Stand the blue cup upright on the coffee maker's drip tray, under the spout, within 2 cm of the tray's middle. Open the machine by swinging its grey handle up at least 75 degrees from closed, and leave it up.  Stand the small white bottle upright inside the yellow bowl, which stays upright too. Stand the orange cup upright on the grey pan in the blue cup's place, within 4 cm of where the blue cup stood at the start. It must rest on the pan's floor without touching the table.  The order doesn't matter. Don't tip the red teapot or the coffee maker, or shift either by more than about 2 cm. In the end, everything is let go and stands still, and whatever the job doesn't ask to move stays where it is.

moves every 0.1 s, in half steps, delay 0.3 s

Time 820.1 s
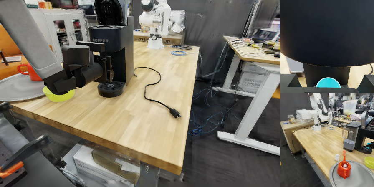C530 R466560394527509596596501473038

R505542508
R503548507
R503546507
R505536508
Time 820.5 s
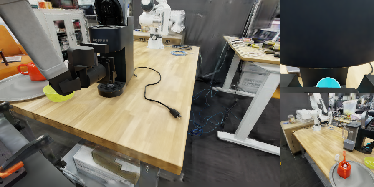C530 R468561395526510596597501474038

R505526508
R506522509
R506522509
R505522508500500500524
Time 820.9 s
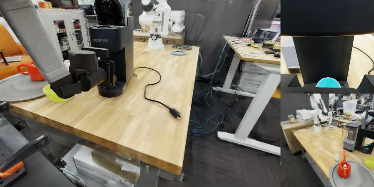C530 R468565395525511596597502474038

R506524506500500500524
R502524504497500501515
R501514503
R501504503
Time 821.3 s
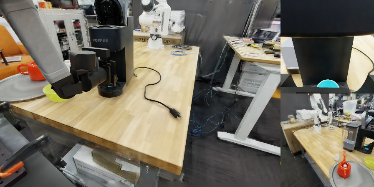C530 R468565395525511596597501475055

hold
hold
hold
hold
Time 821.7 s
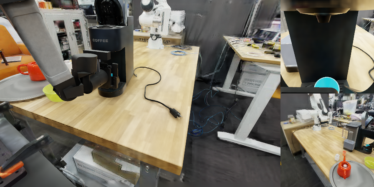C530 R468567396525511596597501475061

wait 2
R493494477
R487488452
R477480425
R477458414
R487440443506500494500
R466440468503498495500
R437442485498496496500
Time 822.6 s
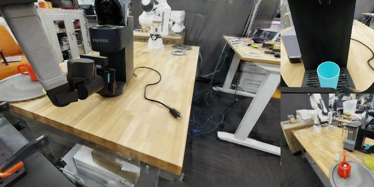C530 R465570386526516595596503473061

R439448489
R434448509496498495506
R430456519492500498506
R423456523489500498500
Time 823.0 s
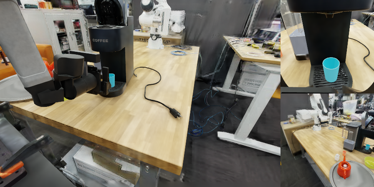C530 R460566381525517595597504474061

R445454518493502496500
R453454520493506496500
R448460527490506497500
R437456539488504497500
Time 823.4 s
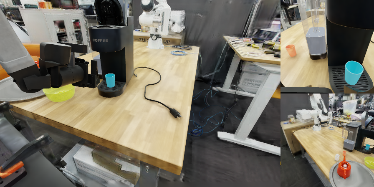C530 R447562385520524595598504478067

R458450535496504495500
R472436546500506493500
R470436554496506495500
R457436563493506496500
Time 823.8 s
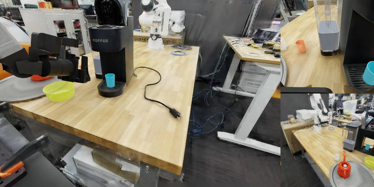C530 R434562390517537591598503480067

R465434554502504497500
R470432557502506497500
R471440560496506500500
R465438573493504500500
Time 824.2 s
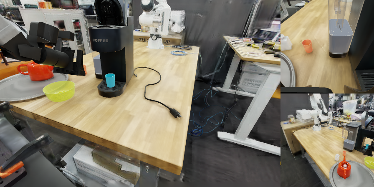C530 R428561397516545588598501481067

R469446563
R474470562495504501500
R474496559484504504500
R470498573481504505500
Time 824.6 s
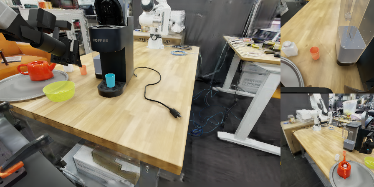C530 R422551409516549586598499482067

R473486561491502504500
R481486566496502502500
R491498562493502503500
R492510563491502504500
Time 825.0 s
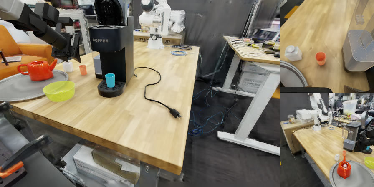C530 R418553417514559579599499483067

R487512553491502504500
R487504541493502503500
R489502533
R493504526
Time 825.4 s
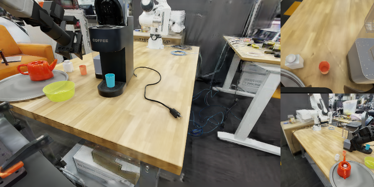C530 R417554428513565575599499484067

R495510520
R495516516
R493516515
R493512515
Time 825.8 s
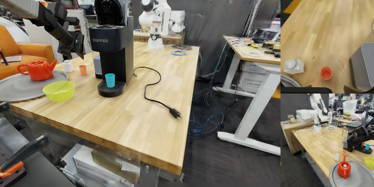C530 R416555432513566574599499484067

R492510516499502502500
R493506515
R492502509
R492500505
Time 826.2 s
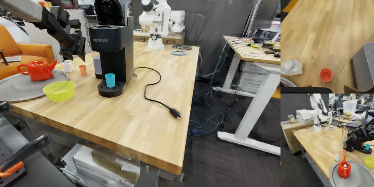C530 R416558434513566574599499484067

R491498504
R491498504
R491500504
R493500503
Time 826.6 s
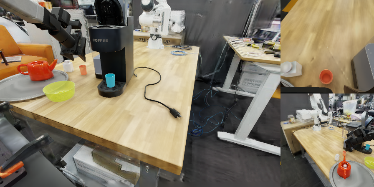C530 R417559435513567574599499484067

R496502502
hold
hold
hold
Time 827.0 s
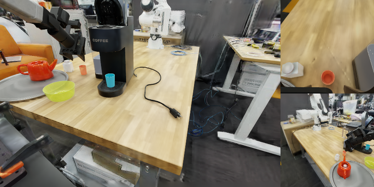C530 R415558436513566574599500483067

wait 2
R502514508
R504530516
R506542520
R505546522
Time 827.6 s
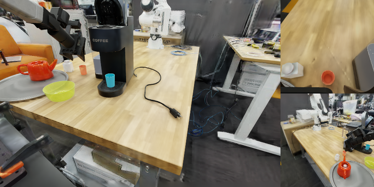C530 R416559436513566574598500483067

R505538522
R506526525
R506516525
R507514523
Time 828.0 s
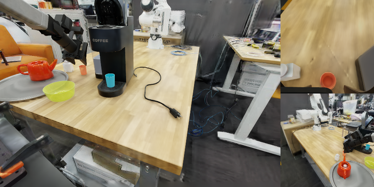C530 R416567439513568572598500483067

R505514519
R504514516
R503512514
R504510512
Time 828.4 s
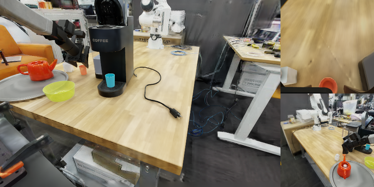C530 R416570442513568573598500483067

R504508512
R504508512
R504504509
R503500507
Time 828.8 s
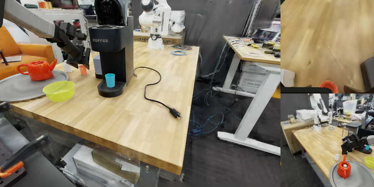C530 R417573443513568572598500483067

R501498505503500499495
R503496507503500499495
R502498504503500499489
R502500501503500499489
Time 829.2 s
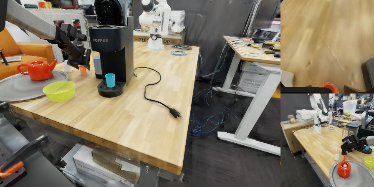C530 R417574444513568573598500483064

R501502498500500500489
R500506493497500501489
R500508493497500501495
R500508493497500501489
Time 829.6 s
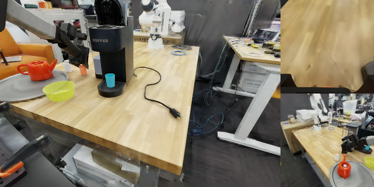C530 R417573445513566574598500483046

R500508493497500501489
R500508493497500501489
R500508493497500501489
R500508493497500501495
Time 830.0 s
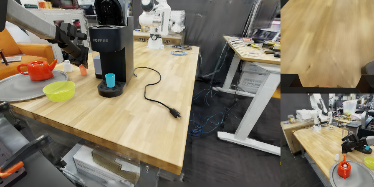C530 R417573446513565575598500483035

R500508493497500501495
R501492494497498501495
R501480494497498501505
R503456495
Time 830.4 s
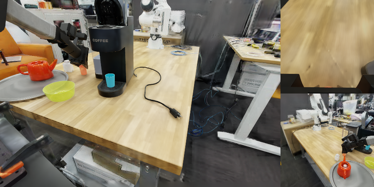C530 R417573445513565575598500483034

R502432497
R501416498
R499402502508498498500
R503402511513498498500
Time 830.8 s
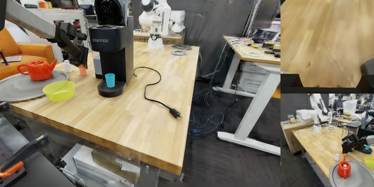C530 R417573443513568572598500483035

R503402518516498496500
R504408521518498497500
R504412521516498496500
R504416521516498496500
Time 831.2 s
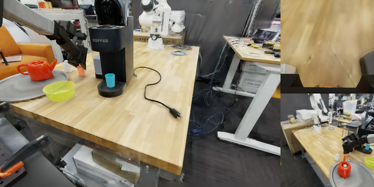C530 R416572440512573568598500483035

R504418521516498496500
R504422521516498496500
R503440518513498498500
R502468513508498498500
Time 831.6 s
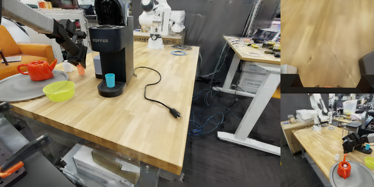C530 R416570440512572569598500483035

R502494508
R501506503
R501506503
R501506503
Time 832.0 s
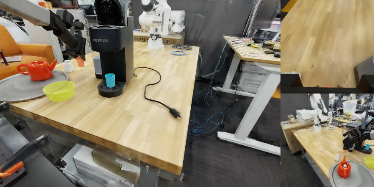C530 R417560443513567573599499483035

R502506501
R502506501
R502508501
R500508500
R500508500
R501510498
R501510498
R483504474492500502500
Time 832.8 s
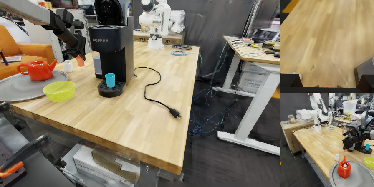C530 R417559443512566574599500484035

R466498452486498503500
R466498449486498503500
R457482439487496502500
R444468434490496501500
R433464425490494501500
R446468442493496500500
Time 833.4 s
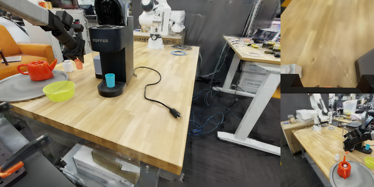C530 R415562437511572569599500484035

R448478438495498501500
R448488427492498502500
R443494416492500502500
R450488439
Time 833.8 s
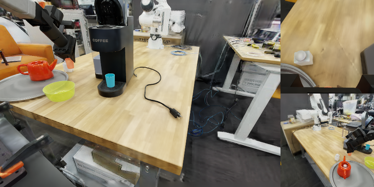C530 R407558429508574567599500489035

R446486442500500500500
R445488436
R438496421498500499500
R449496437
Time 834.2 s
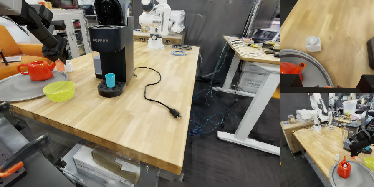C530 R398558419505576565600500491035

R446500442501502498500
R443504444504502498500
R433510434503502499500
R446508446
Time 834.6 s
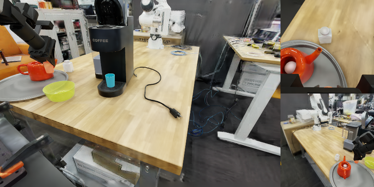C530 R390558411504575565600500494035

R445514455504504500500
R440518464510506499500
R442522460505506499500
R441530467504506498500
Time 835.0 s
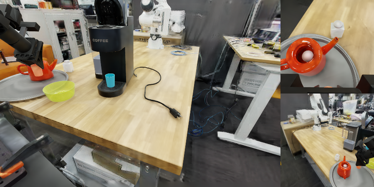C530 R379559405502573569600500497035

R452528483507508500500
R472526485504508498500
R481544481498508496500
R486558480493508496500
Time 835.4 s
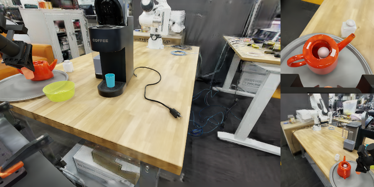C530 R368561404501567574600501498035

R490562478490506497500
R495566474489504496500
R498560476492504498500
R499554474490504497500
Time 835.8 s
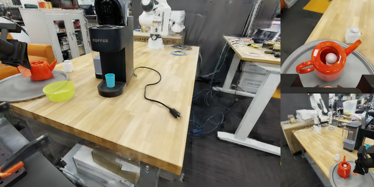C530 R365561406502564577600501496035

R501558468488504497500
R501558468488504497500
R503556469488504497500
R503558469489504496500
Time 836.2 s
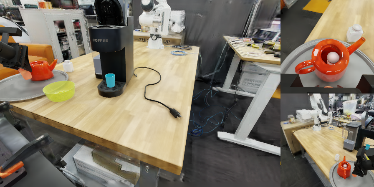C530 R364564407503563578600501496035

R503560469489502496500
R503558469489502496500
R502554466488502497500
R502546466488502497500
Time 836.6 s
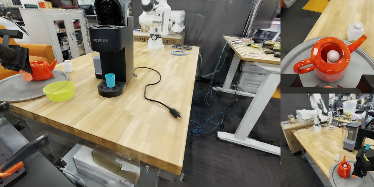C530 R364566407503562578600501495035

R503542469488502497500
R501540471489502496500
R501540471490502497524
R500536472490502497524
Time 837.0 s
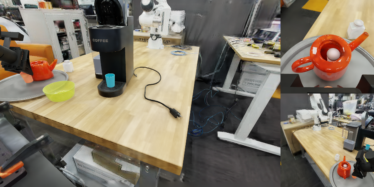C530 R364568407503563578600501495035

R501524482494502499515
R501508494
hold
hold
